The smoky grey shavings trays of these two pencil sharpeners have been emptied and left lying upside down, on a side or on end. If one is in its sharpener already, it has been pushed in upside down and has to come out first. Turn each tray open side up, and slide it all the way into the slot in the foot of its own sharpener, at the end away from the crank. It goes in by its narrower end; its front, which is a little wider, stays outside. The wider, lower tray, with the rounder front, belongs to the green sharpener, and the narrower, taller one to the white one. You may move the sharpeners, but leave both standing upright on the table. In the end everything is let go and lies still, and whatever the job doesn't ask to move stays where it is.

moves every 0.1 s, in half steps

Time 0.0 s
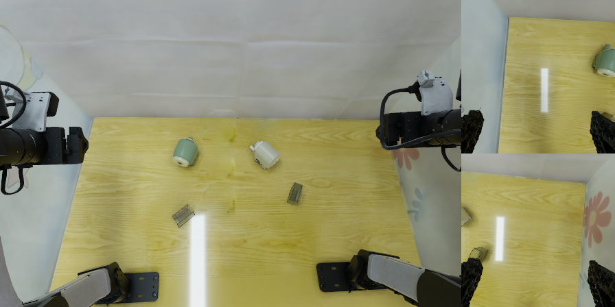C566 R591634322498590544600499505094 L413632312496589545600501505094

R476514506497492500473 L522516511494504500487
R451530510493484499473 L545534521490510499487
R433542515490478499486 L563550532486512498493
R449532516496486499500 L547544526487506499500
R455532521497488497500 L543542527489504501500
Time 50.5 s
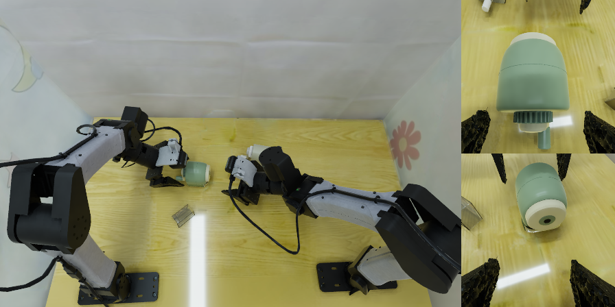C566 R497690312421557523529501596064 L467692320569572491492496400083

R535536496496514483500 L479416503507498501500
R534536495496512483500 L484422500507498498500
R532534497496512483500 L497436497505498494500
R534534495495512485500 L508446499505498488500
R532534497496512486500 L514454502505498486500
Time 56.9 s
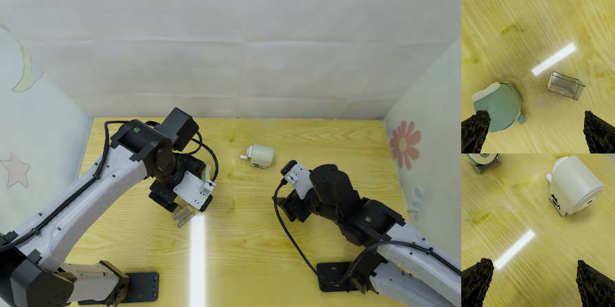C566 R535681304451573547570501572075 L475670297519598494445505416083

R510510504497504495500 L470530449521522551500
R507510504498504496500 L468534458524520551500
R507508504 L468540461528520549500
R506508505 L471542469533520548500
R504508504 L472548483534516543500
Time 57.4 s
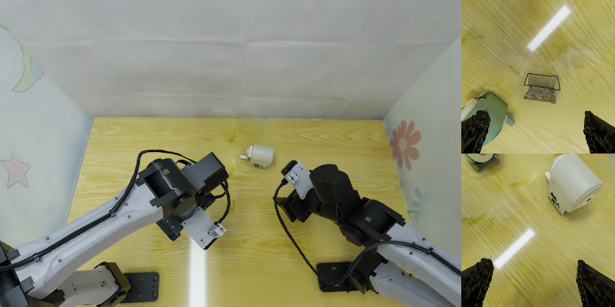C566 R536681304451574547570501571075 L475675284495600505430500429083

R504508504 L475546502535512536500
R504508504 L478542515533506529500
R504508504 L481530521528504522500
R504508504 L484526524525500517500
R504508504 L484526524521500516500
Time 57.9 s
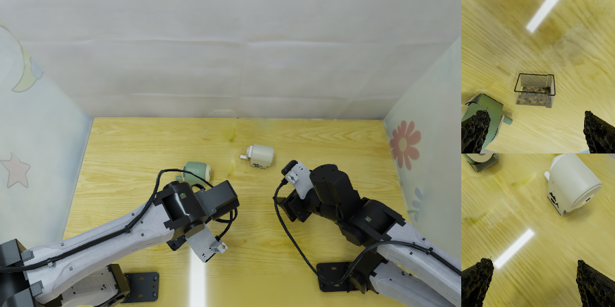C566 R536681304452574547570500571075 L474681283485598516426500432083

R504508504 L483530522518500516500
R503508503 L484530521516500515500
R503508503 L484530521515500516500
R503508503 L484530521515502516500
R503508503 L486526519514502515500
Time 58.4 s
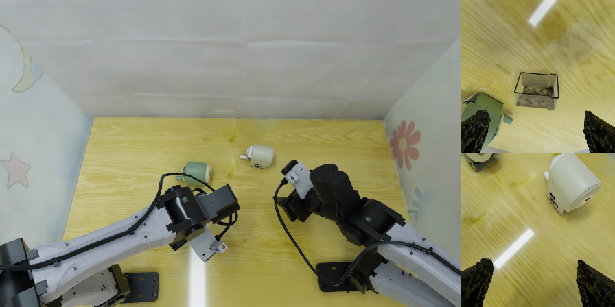C566 R536681304452574547570500571075 L473683284484597520427502432083

R503508503 L485524516511502515500
R503506503 L485520514509502514500
R503504503 L485518514508502515500
R503504503 L484518512508502515500
R503504503 L484518512508502515500
R503504503 L484518512508502515500
R503504503 L484518512508502515500
R503504503 L484518512508502515500
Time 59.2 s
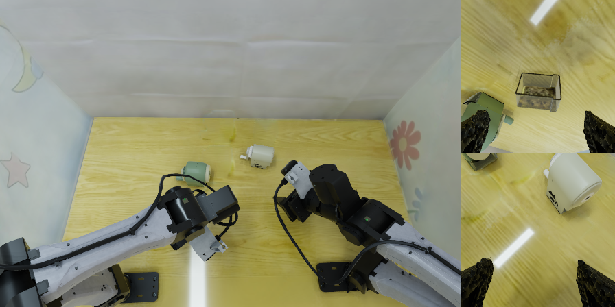C566 R536682304452574547571500571075 L473684284484596522427503432083

R503504503 L484518512508502515500
L485514511506502514500
L489506509506500508500
L495500506504500504500
L496500504
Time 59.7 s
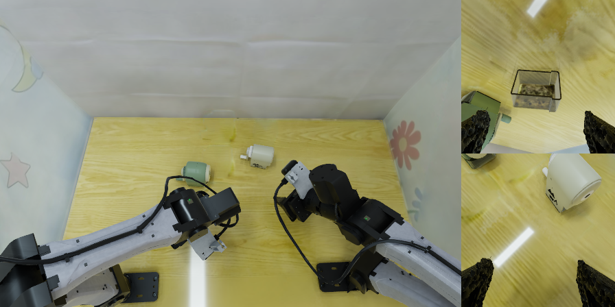C566 R536682304453575547571500571075 L472686285479595524426501432083

L497500503
hold
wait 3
L489524509506504508500
L481548518512506513500
L479562521515508516500
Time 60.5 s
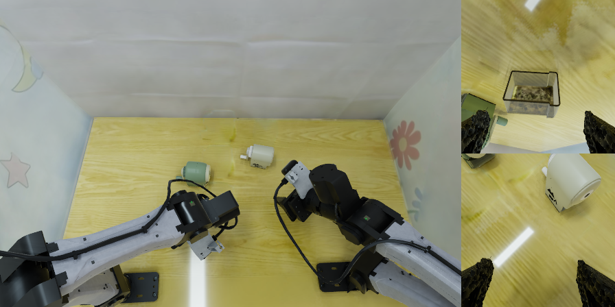C566 R536682304453575547571500570075 L469691286474593527426498433083

L486558528518508513500
L499542528517510507500
L503530527516510503500
L505518521511508502500
L504512517509508502500
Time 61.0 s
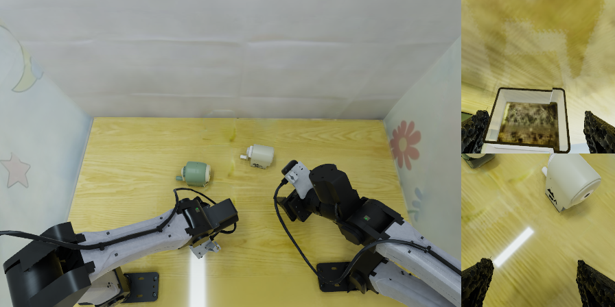C566 R536682304453575547571500570075 L467699289470589534425500434083

L503506511506506502500
L500502506503506503500
L500500503500506503500
L499500501500506503500
L499500501500506503460
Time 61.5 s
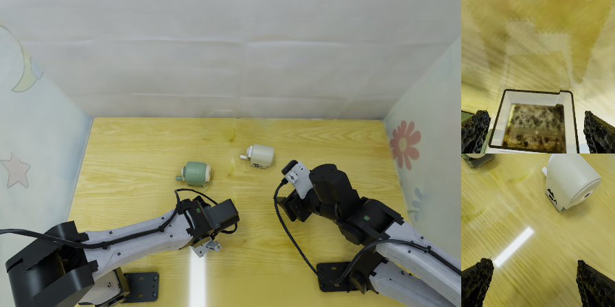C566 R536682304453575547571500570075 L468700290470588536424502435073

L499500501500506503460
L497498503500506503460
L497498503499504504460
L496498502499504504460
L497498500500504503460
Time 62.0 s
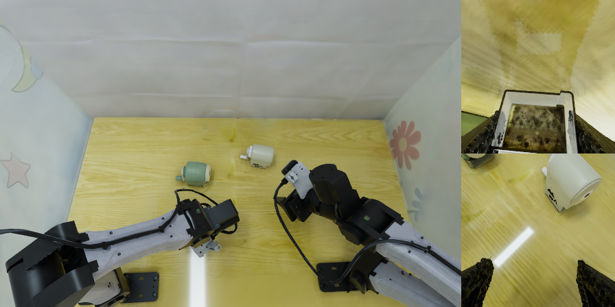C566 R536682304453575547571500570075 L468700290470588537424502435056

L497472500491502498490
L497446497484500491490
L499434492476490482490
L500430484470480473490
L497444473466474472490
L493458462463472472490
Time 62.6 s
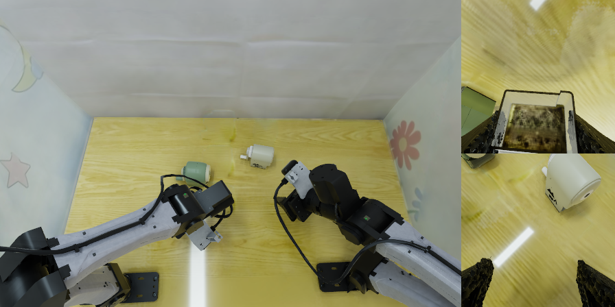C566 R536682304453575547571500570075 L468691291478594525431503427056

L499464462464468471490
L505462464465464467490
L514464472469462462490
L520466478472462459490
L527468481475462459490
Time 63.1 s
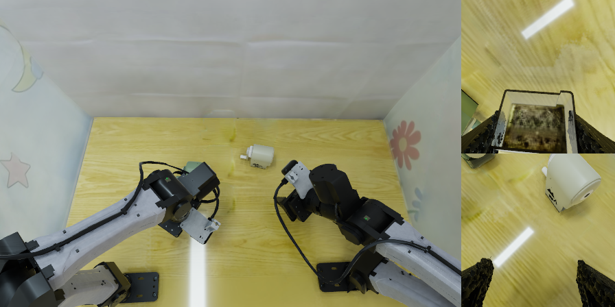C566 R536682304453575547571500570075 L468689288491599506449501414056

L535468485476462458490
L539468489479462455490
L544468496482460452490
L550468501487460448490
L554474505488460447490
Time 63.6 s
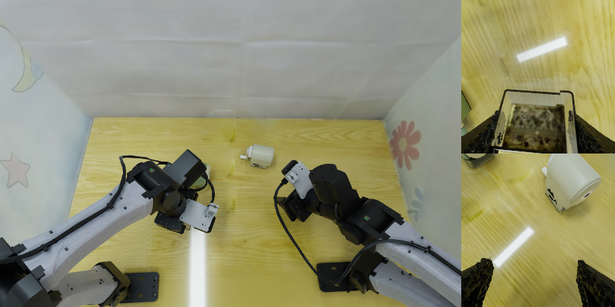C566 R536682304453575547571500570075 L472687287512599495471499404056

L556478507491462447490
L556480509491460447490
L557478514495460445490
L561474519498460445490
L562472523502460443490
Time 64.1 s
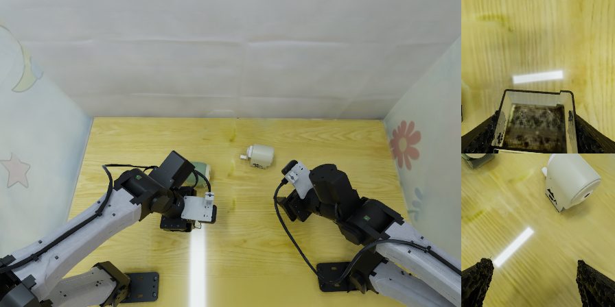C566 R536682304453575547571500570075 L477688287534594496496498400056

L567470527505462443490
L567470533506460442490
L570466538509460441490
L573464544513460440490
L579458549518462441490
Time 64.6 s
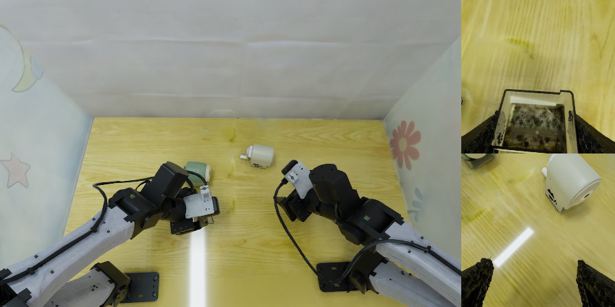C566 R536682304453575547571500570075 L483691290553584510522497402056

L585456554521464441490
L590452561525464439490
L591452570528462442490
L590454577531460444490
L571450568527468454490
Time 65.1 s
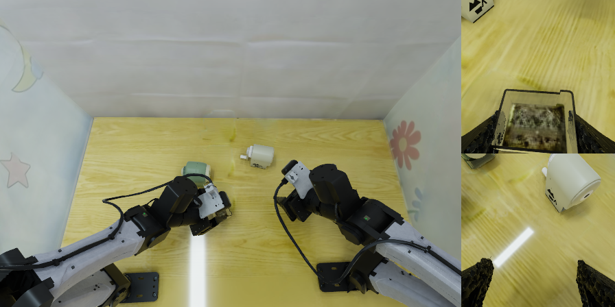C566 R536682304453575547571500570075 L495695295566570528541497409056

L562450566529472456490
L555450562529474459490
L553462552528478463490
L545460545525482466490
L536454540524488470490
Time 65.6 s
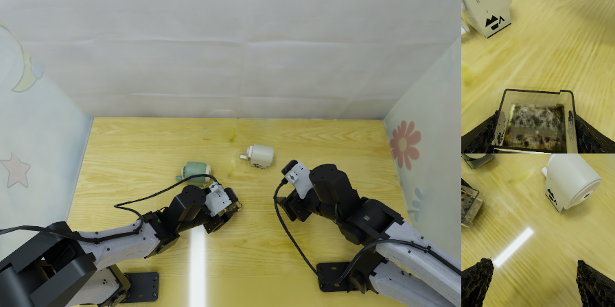C566 R536682304453575547571500570075 L501698300569560541553498415056

L530454535521492473490
L524460527517496478490
L520470520516498482490
L518474516515500484490
L518476516515500484490
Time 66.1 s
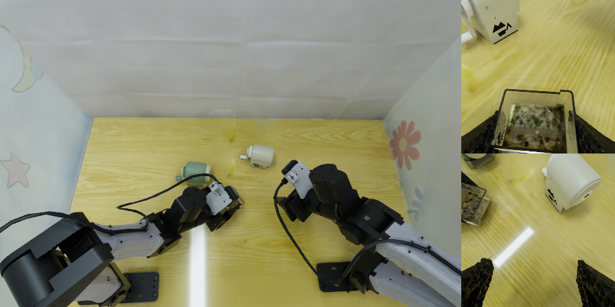C566 R536682304453575547571500570075 L502699302569556545555498417056

L519472514515500484490
L519464514515500484490
L519460514512500484490
L518458516512500484490
L516462515510502485490
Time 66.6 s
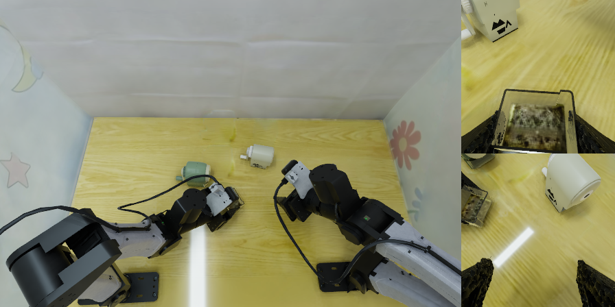C566 R536682304453575547571500570075 L502700302570556546556499417056

L516462515512502487490
L516462515512502487490
L516462515512500487490
L516462515512500487490
L516462515512502487490
L516460515513502485490
L518462513512502487490
L516462515512502487490
L516462515512502487490
L500500500500500500490
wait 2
L504494501
L504492501
L504492501
L504492501
L504492501
L504492501
L504492501
L504492501
L504492501
L504492501
L504492501
L504492501
L503492503
L503492503
L503494503
L503494503
L503494503
L504492504
L503492503
L503494503
L503494503
L503492503
L513470512509502490490
L524448521516502482490
L522450520516502482490
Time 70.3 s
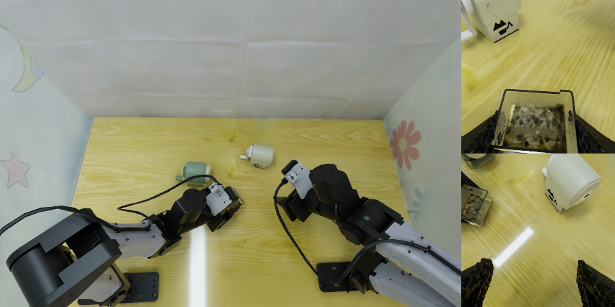C566 R536682304453575547571500570075 L502699302570554547556499417056

L519456517513502485490
L515466513511502488490
L513472512508502491490
L512474511508502491490
L510476509507502493490
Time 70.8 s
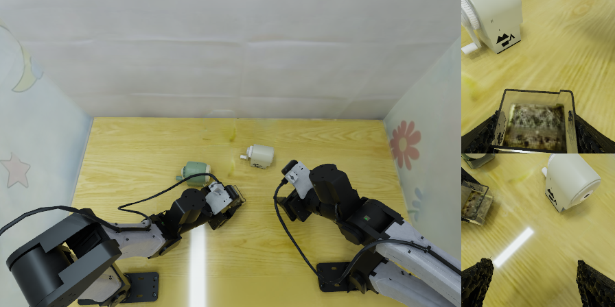C566 R536682304453575547571500570075 L503697303571551548556500417056

L510476509507502493490
L510478509507502493490
L510478509507502493490
L509478508505502494490
L509480508505502494490
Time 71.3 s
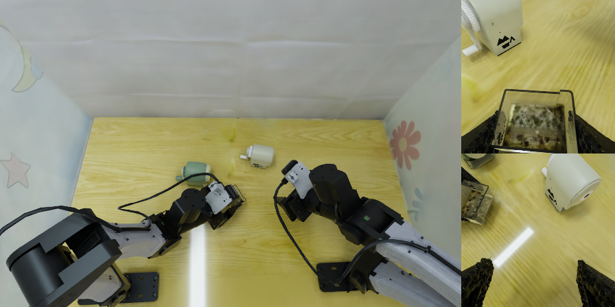C566 R536682304453575547571500570075 L503697303572550548556500417056

L509480508505502494490
L509480508505502494490
L509480508505502494490
L509480508505502494490
L509480508505502494490
L510482506505504494490
L509484505502504494490
L507486504
L506490505
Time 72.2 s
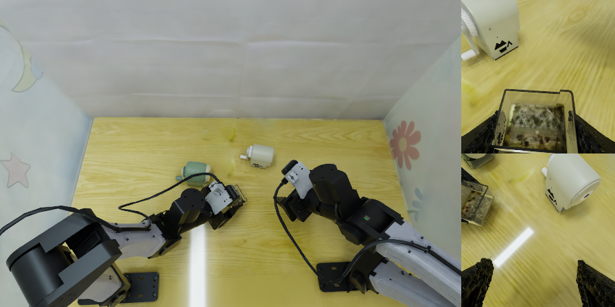C566 R536682304453575547571500570075 L504696303573549547555499416056

L505490507
L505490507
L503490508
L503490508
L503490508
L503490508
L503490508
L503490508
L503490508
L502492507
L502494504
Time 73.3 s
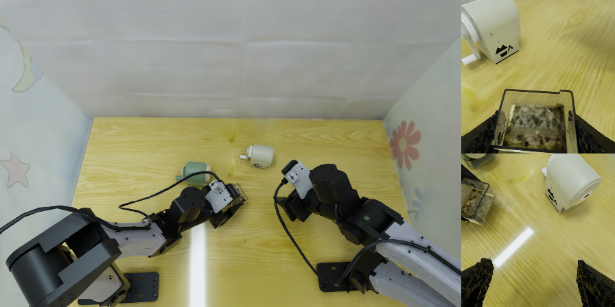C566 R536682304453575547571500570075 L505695304574548547554499416056

L500498500
hold
L500510500500498503490
L499522499500494506490
L497530500499494507490
L494540500498490509490
L494538498498492509490
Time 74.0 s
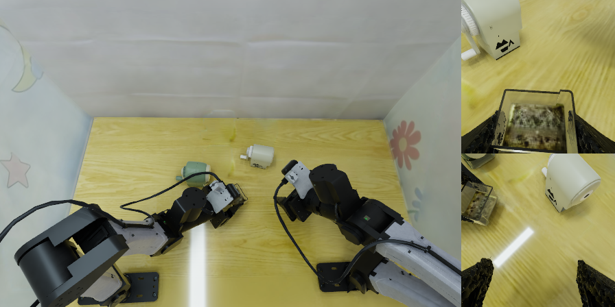C566 R536682304453575547571500570075 L505697304573549548555499417056

L494532498499492507490
L494522498499492504490
L494518498499494504490
L494516495499494504526
L493520493498494506526
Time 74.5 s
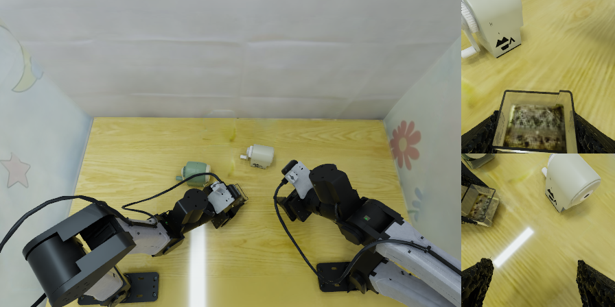C566 R536682304453575547571500570075 L505698305572549550557500417069

L493520493498496506523
L493522493496496504500
L493522493496496504500
L491522492495496506500
L490522494495496506500
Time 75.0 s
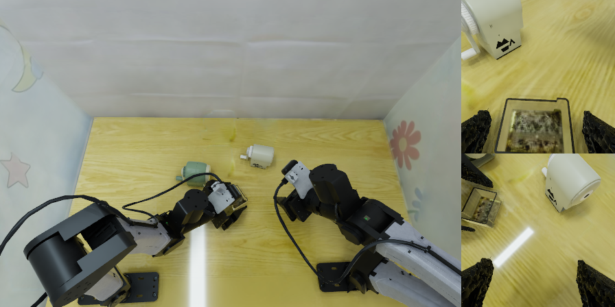C566 R536682304453575547571500570075 L505698305572548550557501418081

L490522494495496506500
L490522494495496506500
L475504483491494513500
L459486471486494522500
L448464465482496527500
L442462460476500533500
L450474475472506537500
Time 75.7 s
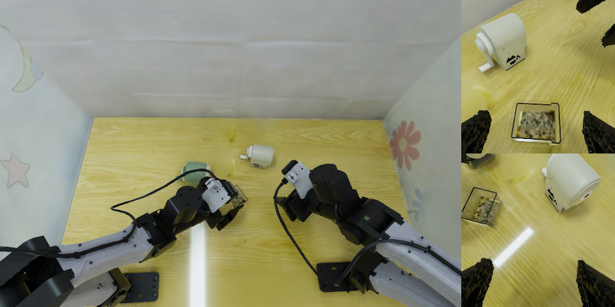C566 R536682304453575547571500570075 L502684303570551550557501418081

L457480486473512540500
L463490491475516537500
L476488494478526531486
L487482499480534525486
L495474509484536521493
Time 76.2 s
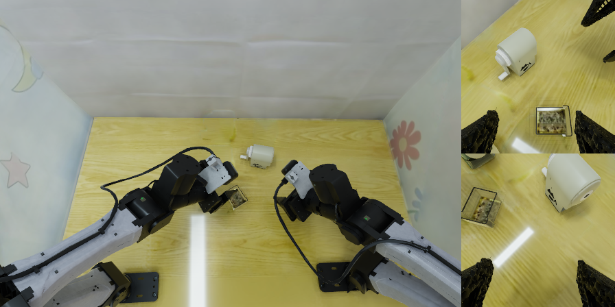C566 R536682304453575547571500570075 L499672309567561542551503414068

L505486521484544521500
L511500526484552521500
L508516509484544518500
R475504483500506500500 L506524500484542515500
R451506465500512500500 L505528494484542515500
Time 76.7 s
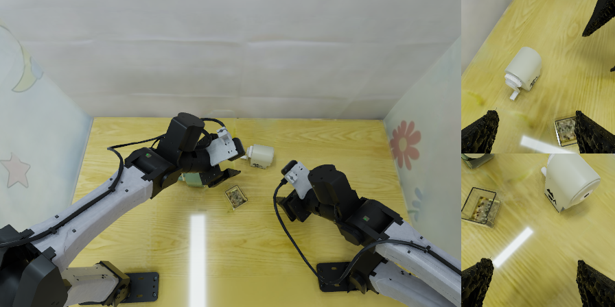C566 R535683303454575547571499571075 L503667320570567526531504405068

R432508453499518501500 L509526511485542514500
R454504473500524503500 L503524503486532509500
R459500485503534505500 L501528499485534511500
R451492486506536508500 L503530503485536511500
R433490473508534509500 L509528516485540511500
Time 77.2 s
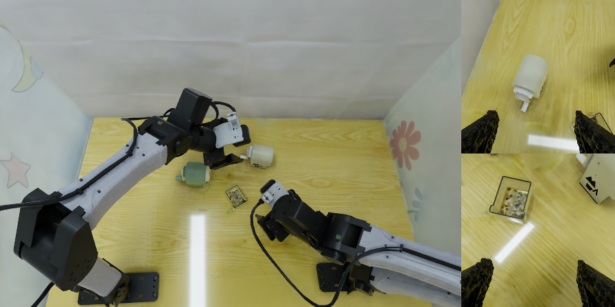C566 R524688292460578548574497567075 L506668329570570514514506401068

R428490482511534515500 L508544524484544512500
R432492496514536518500 L508554521482548514500
R449492506514532518500 L502552504482542511500
R463492518515524519500 L500558484479536508500
R472490526515518519500 L501554472479530505500
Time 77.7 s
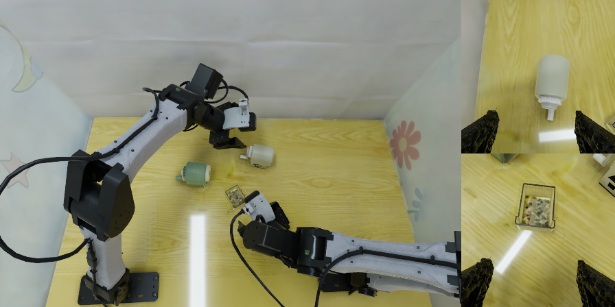C566 R514691289463574556582497558075 L510673340569573501493508401068

R476496527514512518500 L507550474480526501500
R484506521512508511500 L506550476480522501500
R494506513510506506500 L501540472480516501500
R496500510507506504500 L501534469480512501500
R501498508506506502500 L501530466480508498500
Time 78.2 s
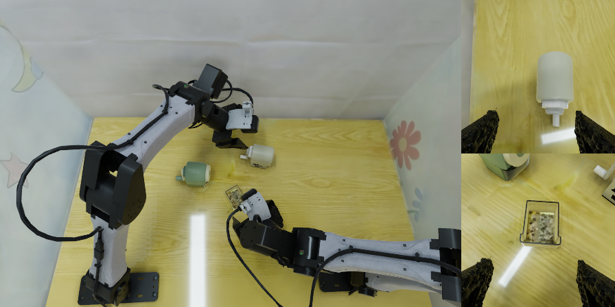C566 R511692292460569560583500556075 L513678342569572495484508402068

R503500505504504501500 L504532466479506497500
R506502505504504498500 L506538466479506497500
R507502504504504498500 L508544464479506497500
R507502504504504498500 L508550464479506497500
R507504504504504498500 L505548464477504499500
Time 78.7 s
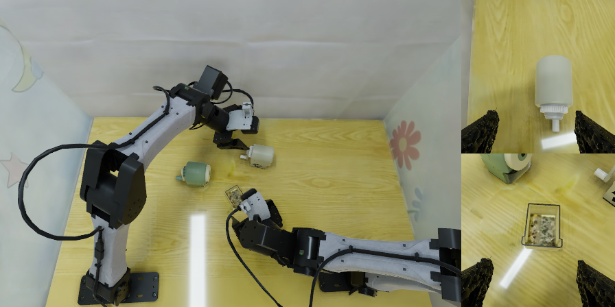C566 R510691292459568560583501556075 L514679341571570493483508402068

R507504504504504498500 L502542467479504500500
R509504502503504497500 L501536466480504501500
R510504504503504497500 L501536466479504503500
R509502502503504497500 L499536465479504503500
R509504502503504497500 L498536466479504503500
R507504504503504497500 L498536466478502504500
R509504502503504497500 L498536466478504504500
R510504504503504497500 L498536466478504504500
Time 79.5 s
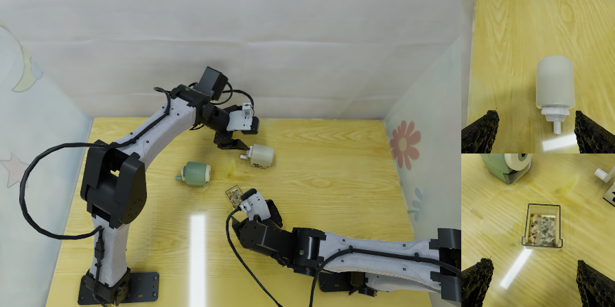C566 R510691292459568560583501556075 L514679341572569494483508402068

R509504502503504497500 L498536466479502503500
R509502502503504497500 L498534466479502503500
R510504504503504497500 L498532466479504503500
R509504502503504497500 L496532465479504503500
R510502504503504497500 L498530466479504503500
R507502504503504497500 L498530466479504503500
R509504502503504497500 L498530466479504503500
R510504504503504497500 L498530466479502503500
